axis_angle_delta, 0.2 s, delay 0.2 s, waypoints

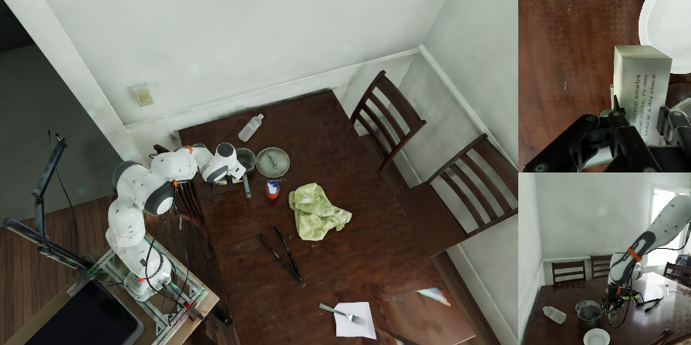R 541 27 125, 5 11 -99, 63 77 11, 31. Camera 60 -588 1692, 34 29 -89, 64 -76 0

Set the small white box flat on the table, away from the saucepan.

position: -11.1 -2.9 -5.0; rotation: -0.99 0.06 -0.11 2.8; gripper: 0.0
